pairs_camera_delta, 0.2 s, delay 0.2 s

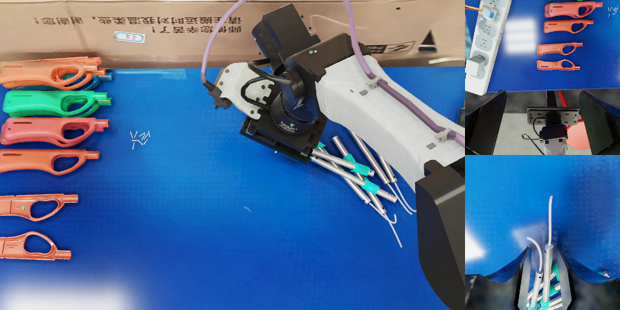R 89 -12 865, -21 28 94, 38 -86 35, 30. L -354 -40 552, 2 -11 99, 100 4 -1, 87. Camera 817, 0 -36 -93

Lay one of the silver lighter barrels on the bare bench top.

R: position x=+4 y=+6 z=+11 rotation rx=-1.3 ry=+1.0 rz=+0.2 grip=-30
